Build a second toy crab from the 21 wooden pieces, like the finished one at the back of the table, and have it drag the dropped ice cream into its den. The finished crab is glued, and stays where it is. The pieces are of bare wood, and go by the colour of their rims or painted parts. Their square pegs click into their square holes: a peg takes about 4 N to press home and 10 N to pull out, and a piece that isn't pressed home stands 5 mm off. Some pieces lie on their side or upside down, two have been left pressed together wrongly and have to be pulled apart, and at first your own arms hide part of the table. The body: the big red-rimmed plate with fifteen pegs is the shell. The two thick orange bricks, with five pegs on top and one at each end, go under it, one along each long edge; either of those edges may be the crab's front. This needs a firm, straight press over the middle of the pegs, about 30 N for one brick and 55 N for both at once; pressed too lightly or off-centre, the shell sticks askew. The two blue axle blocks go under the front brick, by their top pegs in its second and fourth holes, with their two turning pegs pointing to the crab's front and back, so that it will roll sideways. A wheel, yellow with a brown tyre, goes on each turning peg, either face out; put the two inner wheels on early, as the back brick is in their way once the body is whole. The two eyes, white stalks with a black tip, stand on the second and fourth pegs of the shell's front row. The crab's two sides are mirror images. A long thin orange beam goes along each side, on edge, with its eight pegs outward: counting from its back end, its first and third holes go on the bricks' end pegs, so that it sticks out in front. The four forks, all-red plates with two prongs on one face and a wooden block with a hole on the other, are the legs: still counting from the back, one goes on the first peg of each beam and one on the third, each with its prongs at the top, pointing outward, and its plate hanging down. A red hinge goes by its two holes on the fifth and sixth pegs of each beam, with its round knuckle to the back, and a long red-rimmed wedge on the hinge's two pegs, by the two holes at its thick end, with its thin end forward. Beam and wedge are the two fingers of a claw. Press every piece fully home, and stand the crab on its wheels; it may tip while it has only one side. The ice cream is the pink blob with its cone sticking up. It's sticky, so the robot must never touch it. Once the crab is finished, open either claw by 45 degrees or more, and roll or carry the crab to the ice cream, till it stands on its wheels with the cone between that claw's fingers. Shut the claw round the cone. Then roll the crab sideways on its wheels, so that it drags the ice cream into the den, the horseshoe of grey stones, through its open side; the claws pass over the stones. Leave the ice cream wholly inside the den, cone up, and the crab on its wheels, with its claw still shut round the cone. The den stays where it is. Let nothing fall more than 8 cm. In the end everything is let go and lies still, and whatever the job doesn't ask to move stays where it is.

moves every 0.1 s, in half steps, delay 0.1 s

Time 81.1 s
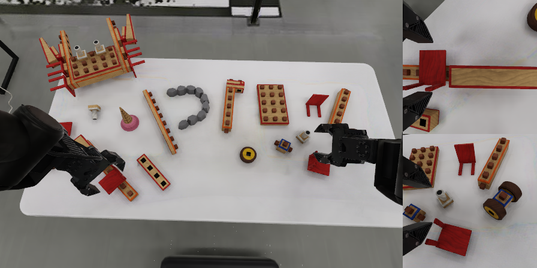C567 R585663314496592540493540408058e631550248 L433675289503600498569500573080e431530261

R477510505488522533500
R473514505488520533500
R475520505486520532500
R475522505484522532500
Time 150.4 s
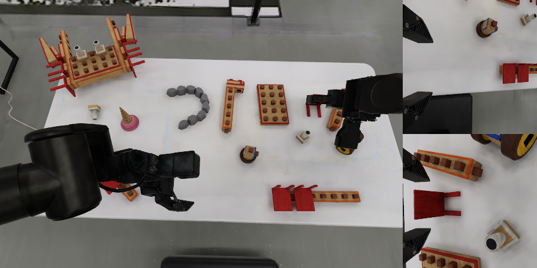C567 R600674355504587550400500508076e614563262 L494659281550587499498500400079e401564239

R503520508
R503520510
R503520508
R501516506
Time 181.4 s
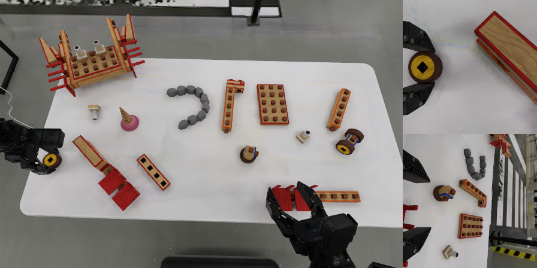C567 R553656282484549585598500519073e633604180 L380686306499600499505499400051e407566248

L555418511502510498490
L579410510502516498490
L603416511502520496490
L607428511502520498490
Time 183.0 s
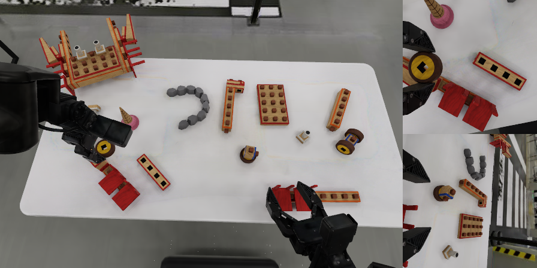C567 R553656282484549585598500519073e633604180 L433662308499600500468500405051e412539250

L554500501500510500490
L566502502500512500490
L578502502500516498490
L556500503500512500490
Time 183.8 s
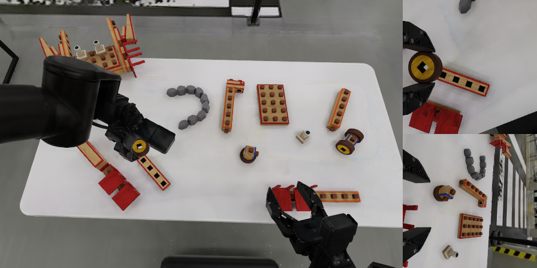C567 R553656282484549585598500519073e633604180 L458663309499600500453500412051e423538260

L554500503500510500490
L562502502500512500490
L578500504500516498490
L554500503500510500490
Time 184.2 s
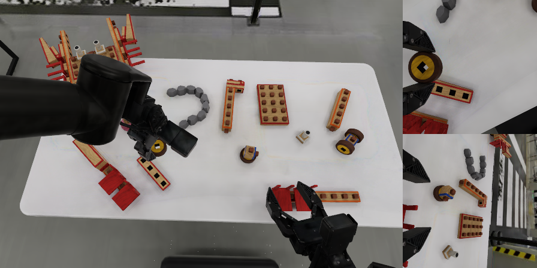C567 R553656282484549585598500519073e633604180 L470663309499600500445500416051e430539264

L554500503500510500490
L564502504500512500490
L576502504500514500490
L552502503500510500490
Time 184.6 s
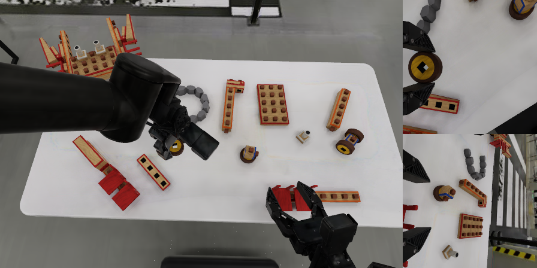C567 R553656282484549585598500519073e633604180 L482664310499600500438500421051e438540268

L554500503500510500490
L564502504498512500490
L578500502498516500490
L552500503500510500490
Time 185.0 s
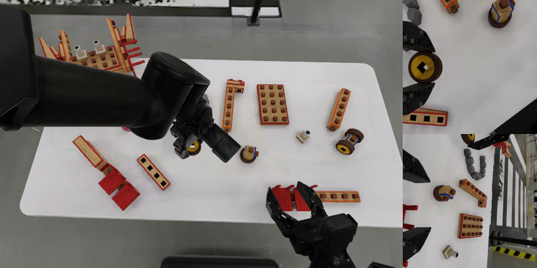C567 R553656282484549585598500519073e633604180 L495664310499600500432499427051e446542271

L554500503500510498490
L564502506500512500490e531526510
L578502504500514500490e539532511
L558502501500510498490
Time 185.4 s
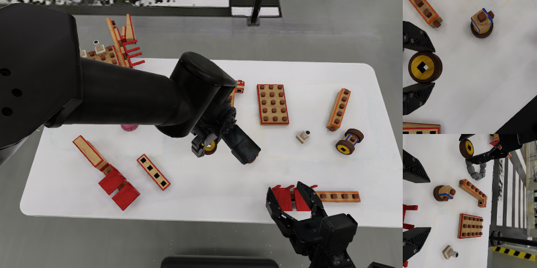C567 R553656282484549585598500519073e633604180 L506665311499600500426499433051e453545273

L554500503500510498490
L558500505500512500490
L564500502500512500490e533534506
L552502503500508500490e522538505
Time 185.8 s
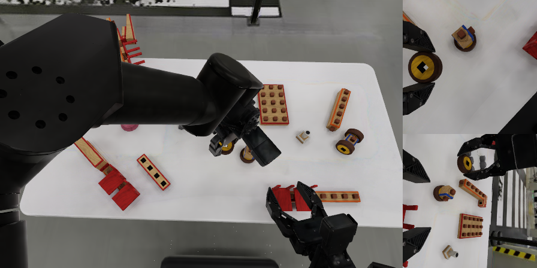C567 R553656282484549585598500519073e633604180 L518665312499600500420499439051e461549275

L536502499
L530500500500504500490
L526498503500506500490
L526498501500506500490e504528500
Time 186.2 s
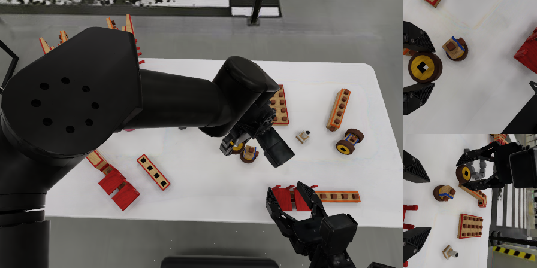C567 R553656282484549585598500519073e633604180 L525666312499600500418499442051e464554275

L520500502e496532501
L521502497498502498490
L518498500
L518498502
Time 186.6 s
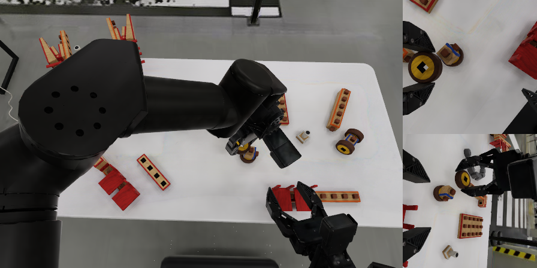C567 R553656282484549585598500519073e633604180 L529666312499600500417499445051e465559275

L518498500500504500490e502522500
L512498500e494526499
L508500497
hold
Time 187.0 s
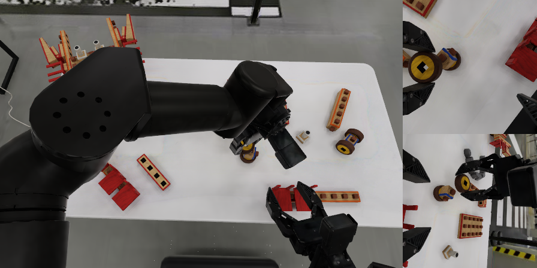C567 R553656282484549585598500519073e633604180 L532666312499600500415499447051e466562275

hold
L498498504
hold
hold
hold
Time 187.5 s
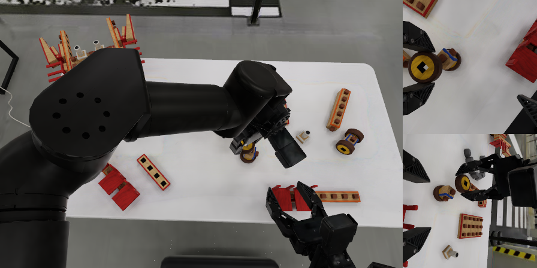C567 R553656282484549585598500519073e633604180 L532666312499600500416499446051e466562275

hold
L510504497
L517506496500498500490
L521508493
L517508494e504526499
L515508496e500528498
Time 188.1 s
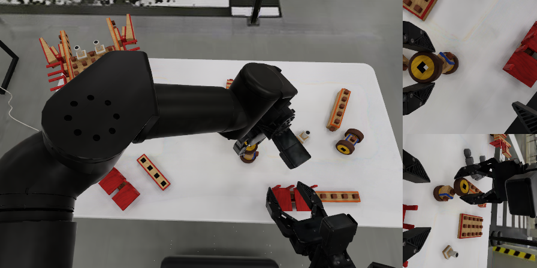C567 R553656282484549585598500519073e633604180 L534667312499600500416499446051e468564275

L517510492498496498490
L515508496
L513506494
L506504497
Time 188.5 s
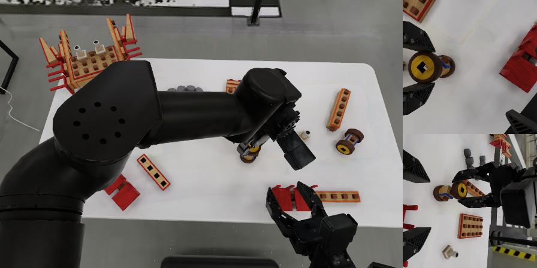C567 R553656282484549585598500519073e633604180 L537668311499600500417500445051e469567275

L504502499e496514498
L504502499e496512500
L502502496
hold
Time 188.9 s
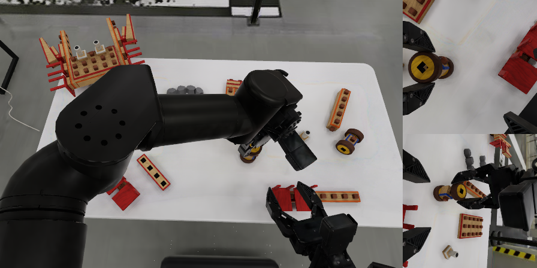C567 R553656282484549585598500519073e633604180 L538668311500600500417500445051e469569275

hold
hold
hold
hold
hold
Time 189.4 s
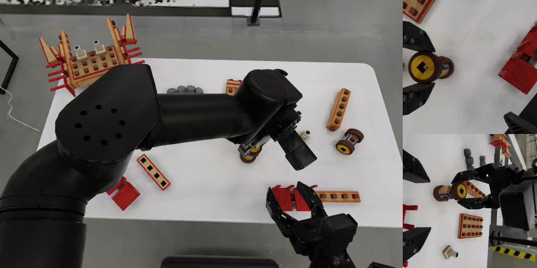C567 R553656282484549585598500519073e633604180 L537668311500600500417500445051e469569275

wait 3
L498506498
L497510496
L496512498
L496510500
L498508502e494522497
L498508502e495524495
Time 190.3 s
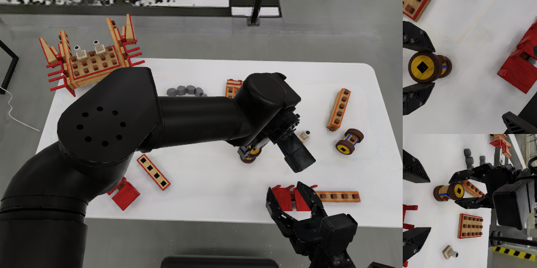C567 R553656282484549585598500519073e633604180 L537670311499600500416500445051e469570274

L502508500
L500508500
L502504502
hold
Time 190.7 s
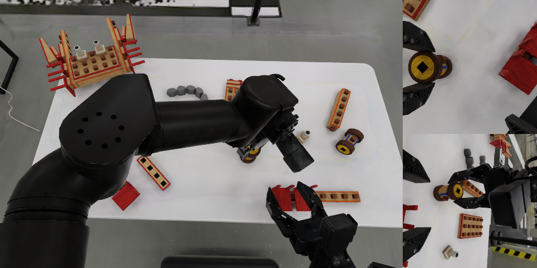C567 R553656282484549585598500519073e633604180 L537671311500600500417500445051e468573274

hold
hold
L500506500
L498512498
L495516493500502502490
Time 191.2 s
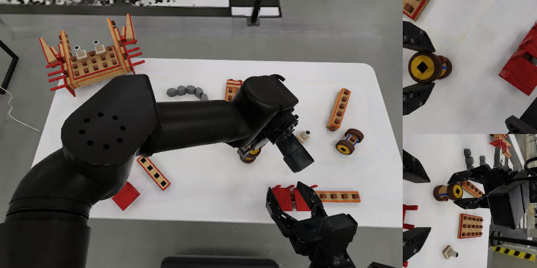C567 R553656282484549585598500519073e633604180 L537672311500600500417500445051e468573274

L493520491
L495514491e499520496
L497510494e497518496
L499504496
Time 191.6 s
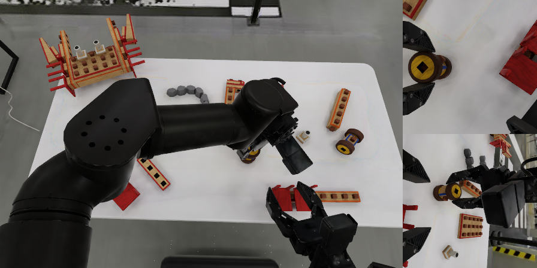C567 R553656282484549585598500519073e633604180 L537673311499600501416500446051e468575273

L502496500
L500498500500498500515
L500498500500500500515
L500498500500500500514
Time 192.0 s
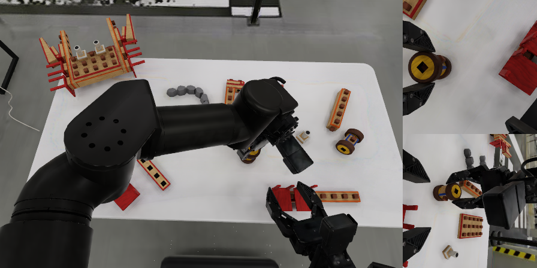C567 R553656282484549585598500519073e633604180 L537673310499600500416499445056e468575273

L500498504500500500506
hold
hold
hold
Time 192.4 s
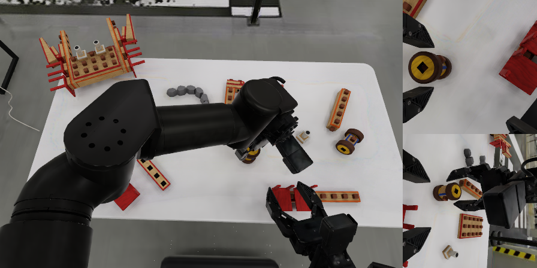C567 R553656282484549585598500519073e633604180 L537673311499600500416499445065e468575273

hold
L500466500
L500432500
L501446504
L501480504
hold
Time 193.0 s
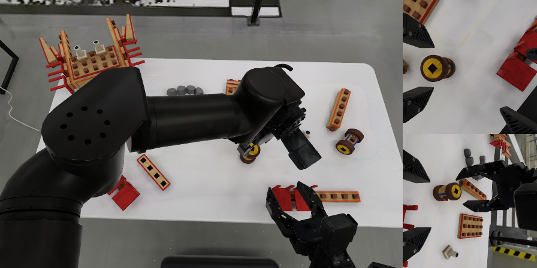C567 R553656282484549585598500519073e633604180 L538664311499600500416500445065e466571274

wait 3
L491500507504484499500
L484500514506468497500
L486500514507464495500
L486500512507462493500
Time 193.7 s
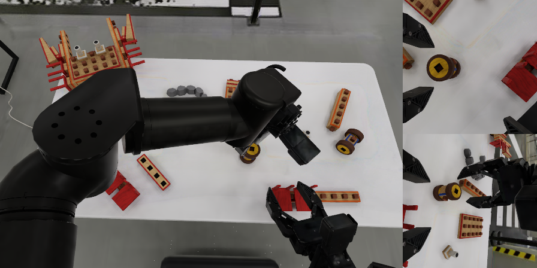C567 R553656282484549585598500519073e633604181 L535664313500600504425503433065e464571274

R495504511498488498500 L486500512507462493500
R491508523494478497500 L486500512507462495500
R495508540495470495500 L488500513507462495500
R494508546495464495500 L486500514507462495500
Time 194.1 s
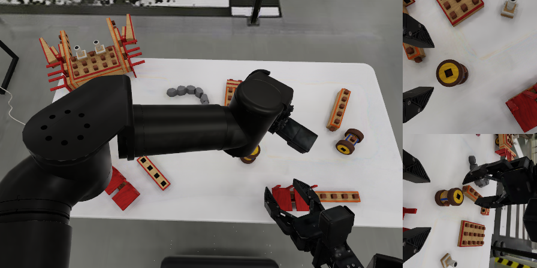C567 R551658284474553581595500531073e635602185 L532663317502599510448510415065e461573274

R496508550497462496500 L486500514505462493500
R496508552497462496500 L486500512505462493500
R496510552499464496500 L486500514507462493500
R494508552502464498500 L488502515507464493500
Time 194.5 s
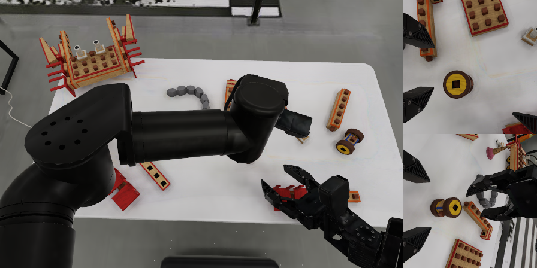C567 R548661292453556568583500556073e639599195 L528663321502599516474516405065e461577273

R492512547504462502500 L488502513505464491500
R492512547505462505500 L488502513505462489500
R492514547505464505500 L486504512505462489492
R490514547505464505500 L486506512505462489492
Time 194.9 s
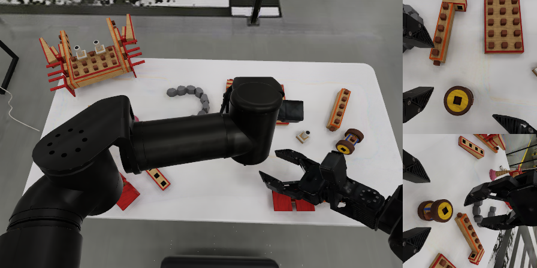C567 R545663300434554553563501578073e637600204 L524663325503597522502522402065e461584271

R493510543505470505500 L488504515506462487493
R495510540505474505500 L488504513506462487500
R497506522502486502500 L486506512504462486500
R500502512 L486504514506460487500
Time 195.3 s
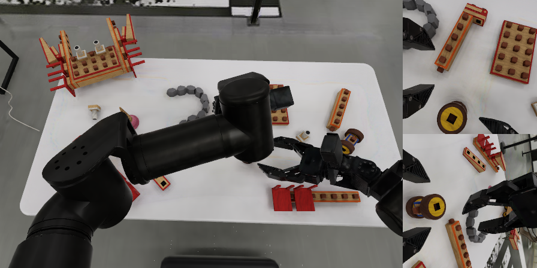C567 R543665307423550539545500589073e633604212 L521664328505596527528524407058e461591268

L480490528510454487500e489474511
L476486533510448483500e488498500
L476490529508448481500
L473498525506448481500
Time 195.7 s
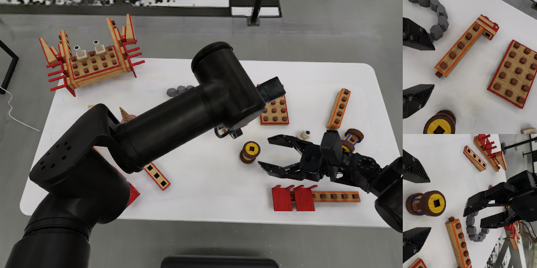C567 R544665308423550539545500590073e632605213 L519664332506594534552526419057e460590268

L476510515502456480500
L486510512502464480500
L486508512502464480500e480528481
L486506512502464480500e474520485
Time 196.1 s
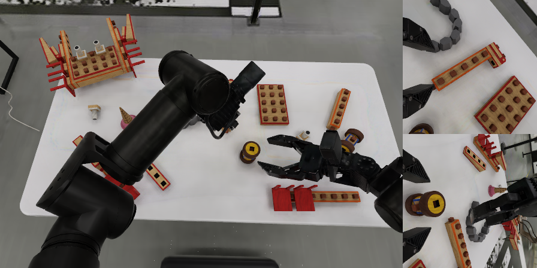C567 R543665308422550538544500590073e632605213 L515664336507592539577520440057e458599263

L473508519504464484500
L480510516504464484500
L489506507503478490500
L493504505503482490500e470502494
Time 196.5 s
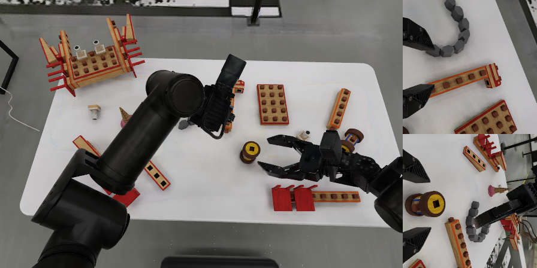C567 R543665308422550538544500590073e632605213 L511665340507589544591512461057e454604259

L493500509503480488500e468498494
L478504513505480493500
L496504503501488494500
L494506501501488494500
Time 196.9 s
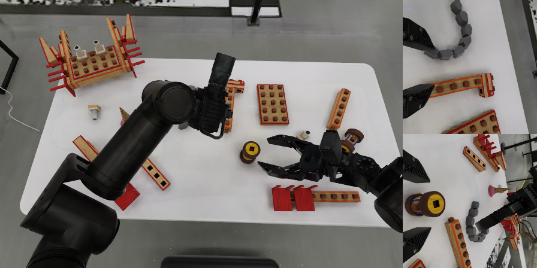C567 R543665308422550538544500590073e632605213 L509665342507588547596506473057e450605257

L493502507503482492500
L491504507503480490500
L493504505501486492500e485504494
L498502502500494496500e488496500
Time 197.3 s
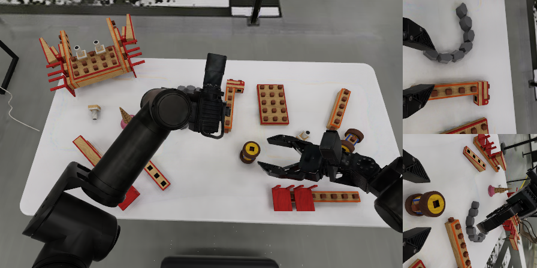C567 R543665308422550538544500590073e632605213 L508665343507587549599500485057e450608255

L496500501
hold
hold
hold
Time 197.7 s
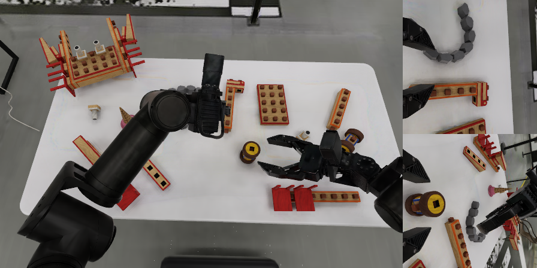C567 R543665308422550538544500590073e632605213 L508665344507586550599500487057e448607255

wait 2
R485510504502498500500
R475516509
R481514508
R487512510500498498500
R487512510
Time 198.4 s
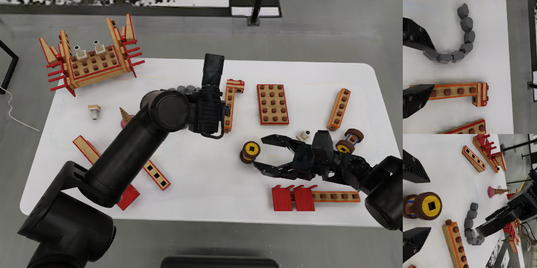C567 R539667309422549538543500590073e629608215 L508665344507586550599500487057e448607255

R485510508
R491510507
R491510507
R493508507
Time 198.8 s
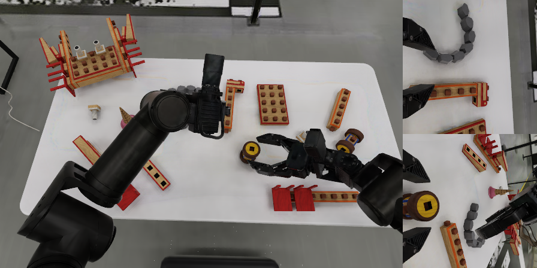C567 R536669310422550537543500591073e627609217 L508665344507586550599500487057e448607255

R493508507
R493510507
R496506503502500500460
R502504502502500500460
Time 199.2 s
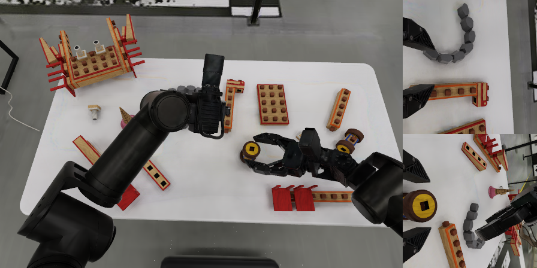C567 R534670311421550537542499591069e625611218 L508665344507586550599500487057e448607255

R504504500500500498460
R504504500500500498460
R504504500500500498460
R504504500500502500460
